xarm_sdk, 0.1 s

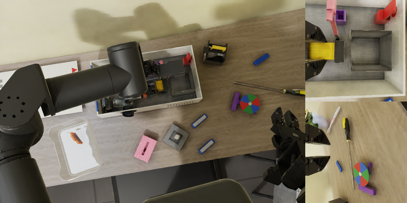R 241 -388 149, 62 -35 -71, 49 87 0, 24. L 413 -6 54, 0 -20 -98, -100 -1 0, 33. Camera 202 34 990, 16 -3 -99, -16 -99 0
right.set_servo_cartesian([241.3, -388.4, 148.9, 179.7, 45.2, 150.3])
right.set_gripper_position(186)
left.set_servo_cartesian([412.7, -5.6, 54.4, 180.0, -11.8, -89.7])
left.set_gripper_position(258)

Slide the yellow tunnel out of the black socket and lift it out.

right.set_servo_cartesian([241.2, -388.5, 148.9, 179.7, 45.2, 150.3])
left.set_servo_cartesian([410.7, -6.5, 53.4, 179.5, -11.8, -89.6])
left.set_gripper_position(0)
